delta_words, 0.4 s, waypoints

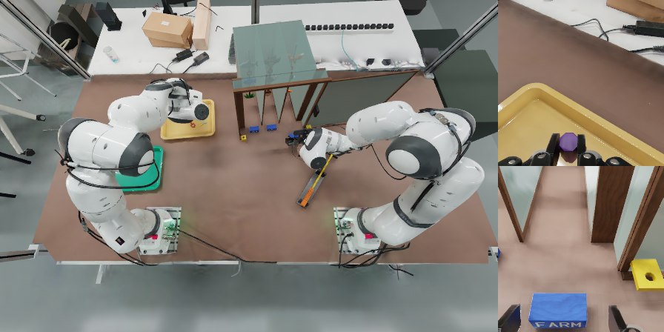R 264 1015 525, -8 68 73, 99 -2 12, 80. L -385 926 684, -49 64 58, 75 -2 66, 17. Camera 1051, -1 95 32, 100 2 0

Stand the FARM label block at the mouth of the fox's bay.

R left 7 down 18 away 7 tipnear 1 cw 1 close 1 L right 0 tipaway 0 close 17
